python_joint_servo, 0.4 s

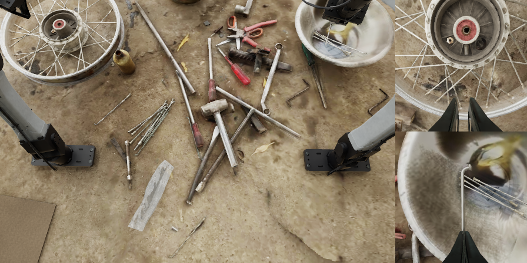R joints 9 101 90 -58 11 27, 408 -408 170, 38 -13 -92, -33 -94 0, 1. L joints 12 116 123 -90 0 36, 390 525 204, 12 3 -99, -40 -91 -8, 13. Camera -141 -11 767, 29 2 -96, 2 -100 -1
right.servo_j([0.157, 1.767, 1.568, -1.008, 0.195, 0.464])
right.gripper.move(0.001)
left.servo_j([0.208, 2.019, 2.149, -1.578, -0.001, 0.633])
left.gripper.move(0.013)

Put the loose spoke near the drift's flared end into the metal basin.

right.servo_j([-0.004, 1.848, 1.638, -1.019, 0.150, 0.389])
right.gripper.move(0.000)
left.gripper.move(0.014)
